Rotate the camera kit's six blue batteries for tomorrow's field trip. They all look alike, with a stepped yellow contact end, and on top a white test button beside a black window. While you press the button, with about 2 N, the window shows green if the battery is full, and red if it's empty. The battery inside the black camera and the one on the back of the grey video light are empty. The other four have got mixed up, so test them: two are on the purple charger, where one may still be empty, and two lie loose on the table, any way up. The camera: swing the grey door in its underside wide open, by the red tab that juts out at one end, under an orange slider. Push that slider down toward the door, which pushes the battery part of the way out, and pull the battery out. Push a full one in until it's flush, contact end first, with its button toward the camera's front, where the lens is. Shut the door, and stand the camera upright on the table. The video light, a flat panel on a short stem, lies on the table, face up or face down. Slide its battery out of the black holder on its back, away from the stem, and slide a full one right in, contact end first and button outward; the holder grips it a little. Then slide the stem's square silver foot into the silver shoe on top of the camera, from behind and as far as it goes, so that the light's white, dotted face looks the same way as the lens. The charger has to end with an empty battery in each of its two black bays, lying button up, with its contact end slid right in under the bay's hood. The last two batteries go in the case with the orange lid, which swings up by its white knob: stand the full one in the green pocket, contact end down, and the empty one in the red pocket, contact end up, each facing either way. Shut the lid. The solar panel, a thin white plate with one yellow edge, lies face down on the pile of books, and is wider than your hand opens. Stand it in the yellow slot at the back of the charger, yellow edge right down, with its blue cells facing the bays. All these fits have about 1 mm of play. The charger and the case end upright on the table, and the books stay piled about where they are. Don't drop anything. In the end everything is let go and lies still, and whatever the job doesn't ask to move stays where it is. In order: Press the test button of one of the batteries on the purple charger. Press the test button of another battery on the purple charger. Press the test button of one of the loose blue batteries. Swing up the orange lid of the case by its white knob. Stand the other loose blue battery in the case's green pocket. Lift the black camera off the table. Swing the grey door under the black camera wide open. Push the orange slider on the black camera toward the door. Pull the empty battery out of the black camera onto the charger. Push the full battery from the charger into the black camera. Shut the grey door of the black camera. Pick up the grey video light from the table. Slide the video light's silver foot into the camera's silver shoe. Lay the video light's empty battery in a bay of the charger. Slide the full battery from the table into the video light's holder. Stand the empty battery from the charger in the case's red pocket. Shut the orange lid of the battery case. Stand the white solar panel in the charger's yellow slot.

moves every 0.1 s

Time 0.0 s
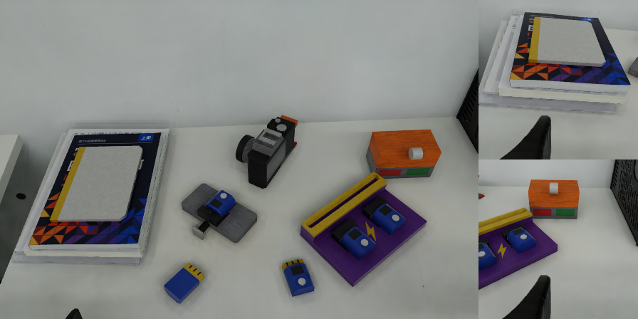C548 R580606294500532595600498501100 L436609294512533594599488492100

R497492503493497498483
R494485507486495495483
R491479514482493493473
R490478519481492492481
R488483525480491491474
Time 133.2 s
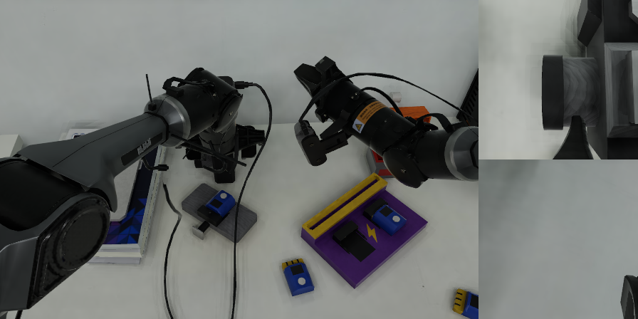C548 R519595384446502584466408480000 L487629374502590543600498499063

L499501498
L499501498
L499501498
L500491494
L500481489
L500473485
L501471483
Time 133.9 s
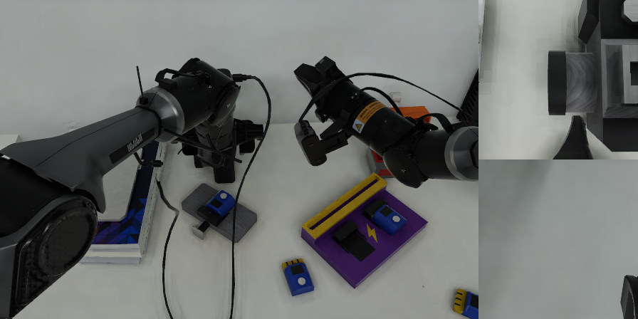C548 R519595384446502584466408480000 L486623371502590544600498499063

R498506502494501502514 L489475493500497500500
R496512504488503505509 L477479503500494499500
R496513504487503505505 L476486506500494499500
R494511504486503507506 L468491510500492499500
R492511504486503507508 L464493513501492499500
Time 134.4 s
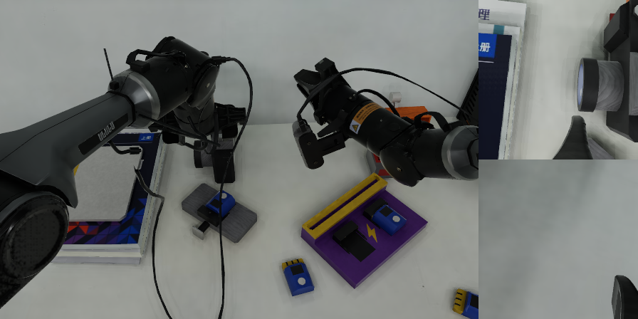C548 R519600385449512585470405496013 L478616372499590544600498507063

R492510504486503507505 L464495513501492500500
R492512503486504507509 L462503512499492500500
R492513502486504508508 L462511511498491501500
R491514501486504508500 L462516511497491501500
R490516500483505509508 L474515507497494501500
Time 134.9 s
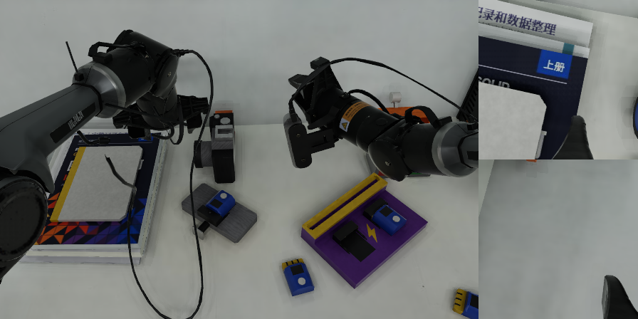C548 R517604385453524585479403515025 L463617377493590543598498519063

R489520499480506509508 L487511504498497501500
R489523497478507510513 L496506502
R488525495477507510509 L501504501
R488525493477508510512 L501504501
R488525492477508510508 L501504501
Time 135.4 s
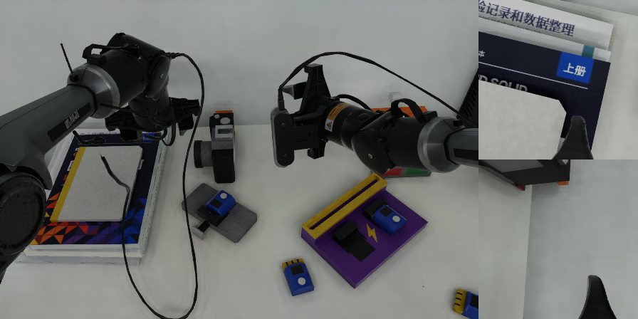C548 R514611383458542580494410544045 L460619378492590542598499521063

R487525490478509510512 L501503501
R487525488478509510509
R487524486478509509513
R487523485477509509509
R486522483477509509512
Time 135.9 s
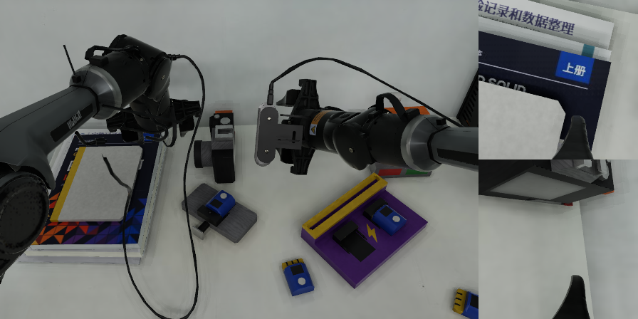C548 R511618378461557572511425565063 L460619378492590542598499521063

R486522481477510509508
R485522478477510508512
R485521477478510507509
R485520475478510506505
R486519474478510505500
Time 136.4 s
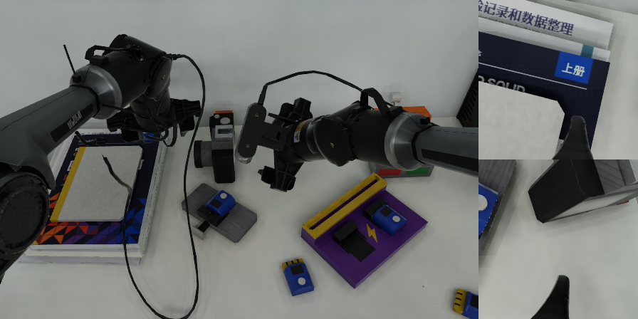C548 R506625368464574557531452582079 L460619378492590542598499521063

R486517472478510505500
R486517471477510505500
R485515468477511504500
R485515467477511504500
R486513467478510503500
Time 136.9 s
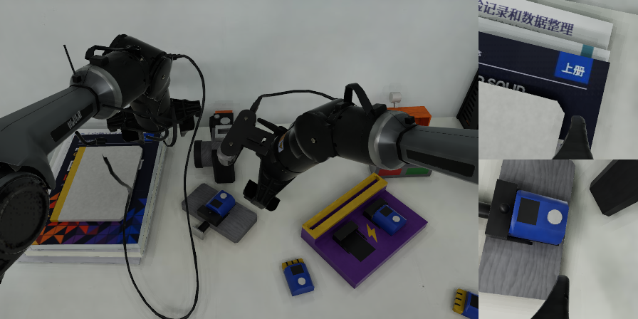C548 R501628357466585540546477586079 L460619378492590542598499521063

R487511470481509502500
R489509474484507501500
R492507483490504500500
R493506486492503500500
R494506487492503500500
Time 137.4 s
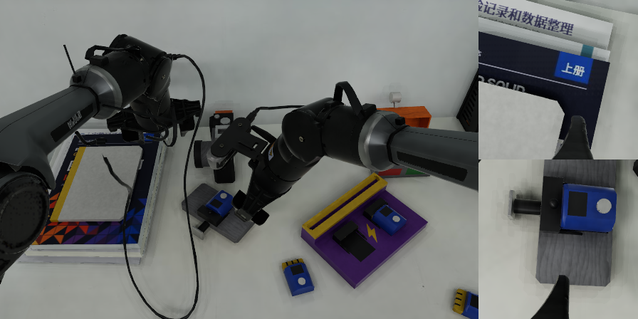C548 R498630348468591526555495583079 L461619378492590542598499521063

R494506487492503500500
R493505488493503499500
R493505488493502499500
R494505489493502499500
R495506489494502499500
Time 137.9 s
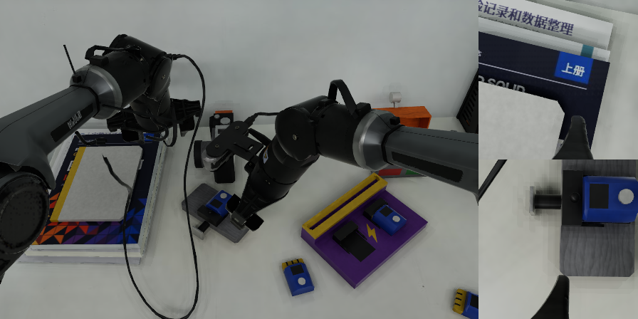C548 R497630344469593520559502581079 L460619378492590542598499521063

R495506491495501500500
R495505494497500500500
R496505496
R497505497
R497505497
R497505497
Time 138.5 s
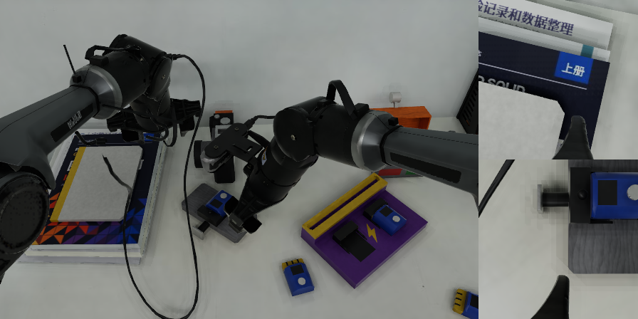C548 R497630343469593518560504580079 L460619378492590542598499521063

R497504497
R498503499
hold
hold
hold
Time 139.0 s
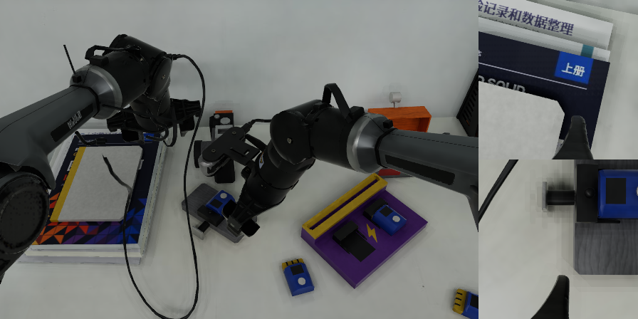C548 R496631342469594517560505580079 L460619378492590542598499521063

hold
R497509502
R494516503
R493518504
R493516504
R493512505
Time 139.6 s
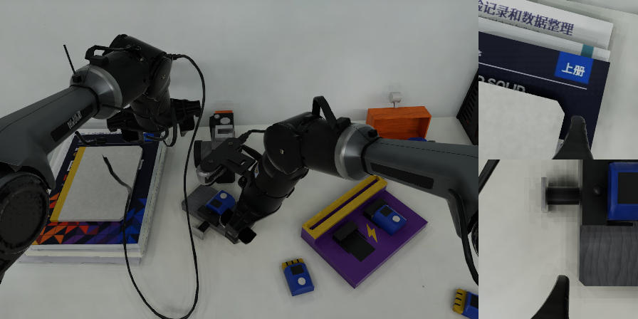C548 R495638342470594516560505580079 L460619378492590542598499521063

R493510505
R494508505
R495506504
R495505504
R495506504
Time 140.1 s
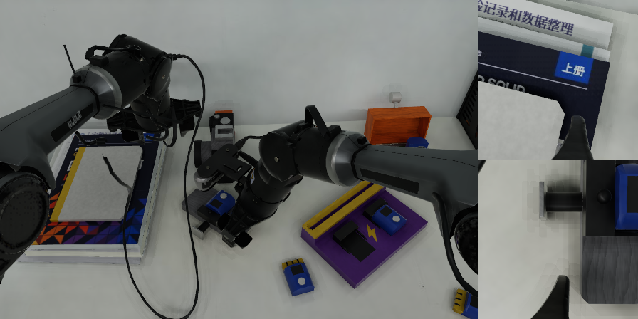C548 R493641343470594516560505580079 L460619378492590542598499521063

R495507504
R496505504
R497502503
R497500503
R497499503
R497498502
